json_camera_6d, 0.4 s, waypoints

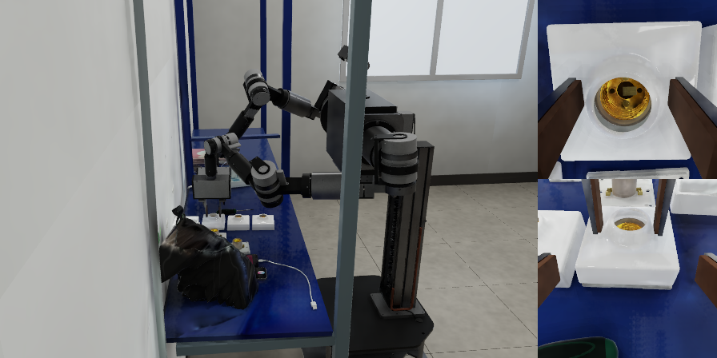R -221 91 2009, 7 77 -63, -100 3 -7, 73. L -216 134 1948, -1 85 52, 100 -1 3, 45. Camera 847, 0 -94 -34
{"right": {"position": [-0.221, 0.091, 2.009], "rotation": [0.039, -0.632, -0.774, -0.997, 0.026, -0.072], "gripper": 0.073}, "left": {"position": [-0.216, 0.134, 1.948], "rotation": [-0.033, -0.521, 0.853, 0.999, -0.009, 0.033], "gripper": 0.045}}

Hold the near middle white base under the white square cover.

{"right": {"position": [-0.221, 0.090, 2.009], "rotation": [0.042, -0.632, -0.774, -0.997, 0.025, -0.074], "gripper": 0.074}, "left": {"position": [-0.216, 0.141, 1.952], "rotation": [-0.032, -0.521, 0.853, 0.999, -0.009, 0.032], "gripper": 0.000}}
